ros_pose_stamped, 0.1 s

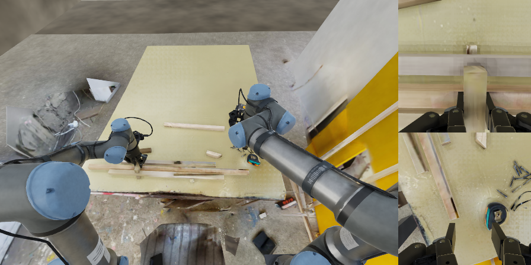R 501 -282 216, -1 0 -100, 92 -39 0, 43. L 505 279 42, -6 -1 -100, -9 -100 2, 23. Camera -42 -68 951, 65 1 -76, -2 -100 -3
right_pose: {position: {x: 0.5006, y: -0.2818, z: 0.2160}, orientation: {x: -0.834, y: -0.552, z: 0.002, w: 0.001}}
right_gripper: {position: 0.0431}
left_pose: {position: {x: 0.5053, y: 0.2795, z: 0.0421}, orientation: {x: 0.998, y: -0.047, z: -0.029, w: 0.007}}
left_gripper: {position: 0.0229}

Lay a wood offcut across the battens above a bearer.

right_pose: {position: {x: 0.5006, y: -0.2817, z: 0.2163}, orientation: {x: -0.834, y: -0.552, z: 0.003, w: 0.001}}
right_gripper: {position: 0.0427}
left_pose: {position: {x: 0.5051, y: 0.2792, z: 0.0390}, orientation: {x: 0.998, y: -0.047, z: -0.030, w: 0.007}}
left_gripper: {position: 0.0000}
